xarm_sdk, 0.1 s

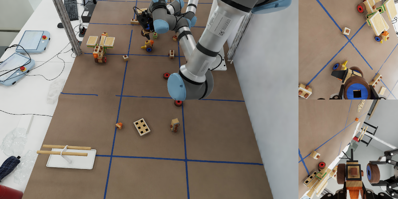R 440 -41 235, 71 68 -16, -25 46 85, 31. L 444 25 268, 26 -47 -85, 63 -58 51, 52. Camera 385 1124 1007, 2 -57 -82, -100 -4 0
right.set_servo_cartesian([439.9, -40.5, 234.7, 100.4, 29.9, 138.9])
right.set_gripper_position(303)
left.set_servo_cartesian([443.9, 24.9, 267.9, 148.9, 8.3, 42.1])
left.set_gripper_position(502)

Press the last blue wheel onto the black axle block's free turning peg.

right.set_gripper_position(0)
left.set_servo_cartesian([445.0, 21.2, 263.4, 148.8, 8.7, 43.3])
left.set_gripper_position(117)
